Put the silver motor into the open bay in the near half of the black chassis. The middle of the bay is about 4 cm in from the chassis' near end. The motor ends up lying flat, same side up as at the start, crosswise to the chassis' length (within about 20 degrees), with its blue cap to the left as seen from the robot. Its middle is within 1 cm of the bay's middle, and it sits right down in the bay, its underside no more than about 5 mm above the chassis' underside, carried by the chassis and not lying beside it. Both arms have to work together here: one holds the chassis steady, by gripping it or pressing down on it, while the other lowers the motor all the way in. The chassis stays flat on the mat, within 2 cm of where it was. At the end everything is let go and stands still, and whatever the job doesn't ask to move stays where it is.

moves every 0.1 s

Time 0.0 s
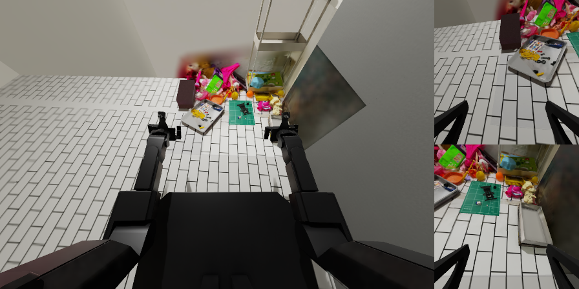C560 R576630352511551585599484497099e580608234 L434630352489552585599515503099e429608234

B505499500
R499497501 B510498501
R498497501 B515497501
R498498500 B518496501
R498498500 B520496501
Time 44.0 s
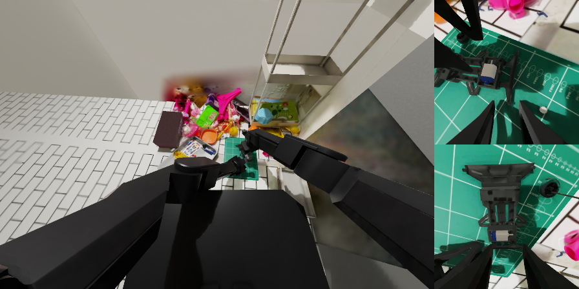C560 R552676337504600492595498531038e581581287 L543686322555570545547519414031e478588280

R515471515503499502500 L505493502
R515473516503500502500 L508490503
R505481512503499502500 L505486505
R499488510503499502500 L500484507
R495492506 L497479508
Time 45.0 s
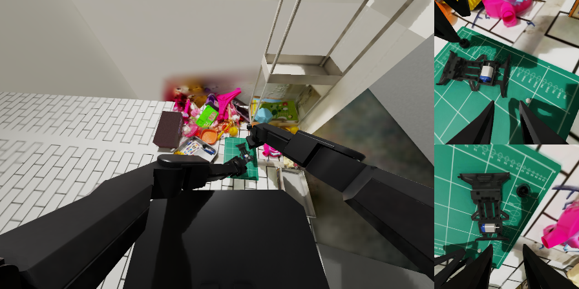C560 R556668340503600495595499531038e589578286 L542678318555571543546517413031e465588283

R501498502 L497487505
L498486506
L498485508
L500487510
L500489512
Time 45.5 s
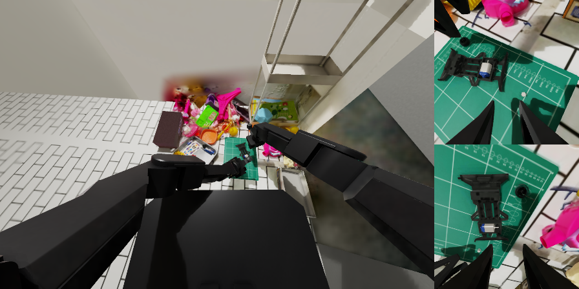C560 R556668341502600495595499531038e589578286 L540676316556572542546516413031e461588283

L500491512
L500491512
L500491513
L500491513
L499494510
L500497505
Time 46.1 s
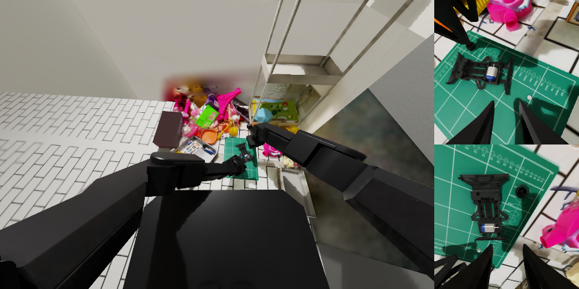C560 R556668341502600495595499531038e589578286 L540674318556570544546517413031e460587284

L500499502
L501499501
hold
hold
hold
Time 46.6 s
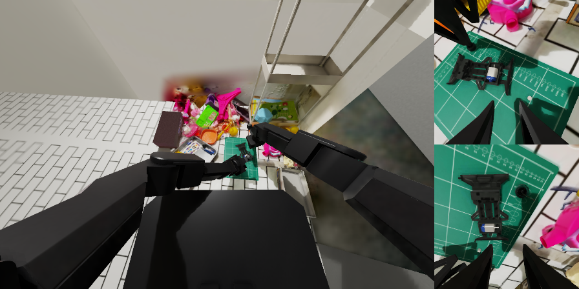C560 R556668341502600495595499531038e589578286 L540674318556570544546517413031e460587284

hold
hold
hold
hold
hold
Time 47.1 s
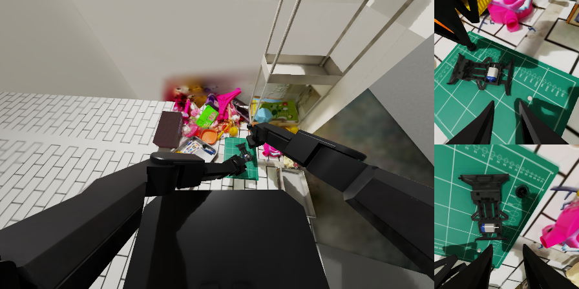C560 R556668341502600495595499531038e589578286 L540674318556570544547517413031e460587285

hold
hold
hold
hold
hold
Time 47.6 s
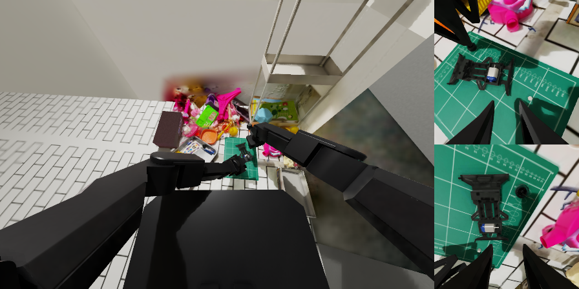C560 R556668341502600495595499531038e589578286 L540674319556570544547517413031e460587285

done
